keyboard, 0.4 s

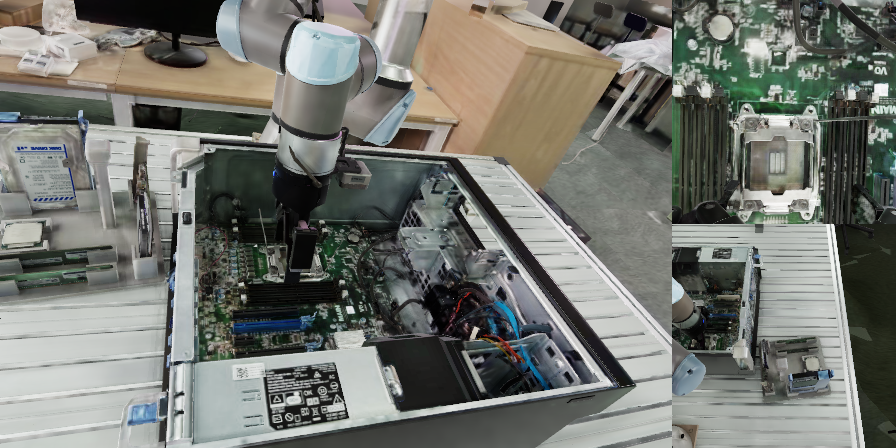R 29 445 435, 2 99 -10, 24 -10 -97, 87. Camera 491, 15 63 76, 97 -23 0

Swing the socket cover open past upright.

> r1
